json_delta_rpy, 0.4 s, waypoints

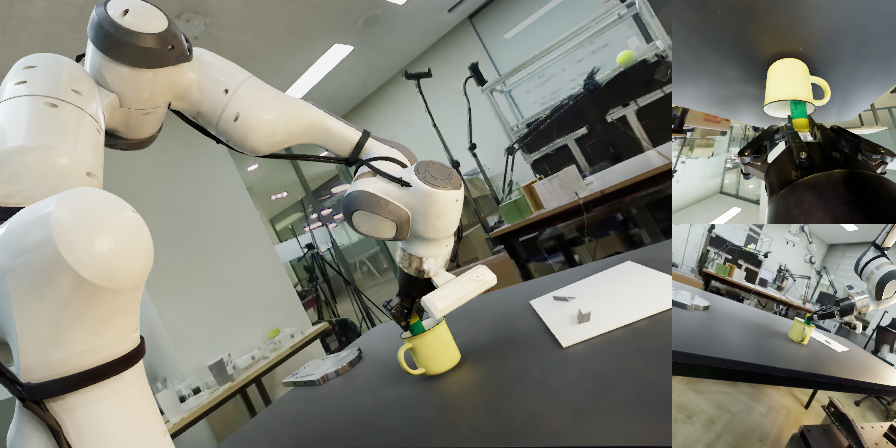R 561 88 109, 28 72 -64, -93 37 1, 30. Camera -86 -463 286, 72 69 7, 64 -63 -44

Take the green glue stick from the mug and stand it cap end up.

{"arm": {"position": {"x": 4.3, "y": -1.5, "z": 105.2}, "rotation": {"roll": -0.7, "pitch": 0.2, "yaw": -0.4}, "grip": 0.00}}
